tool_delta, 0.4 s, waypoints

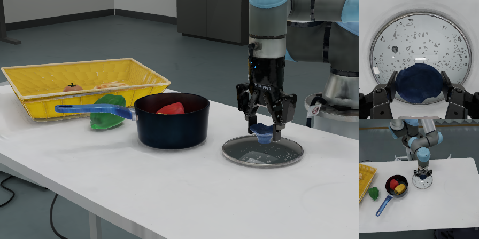R 174 434 1178, 0 100 0, -67 0 74, 63. Camera 479, 0 32 95, 100 1 0

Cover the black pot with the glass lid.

R503496415500500500459
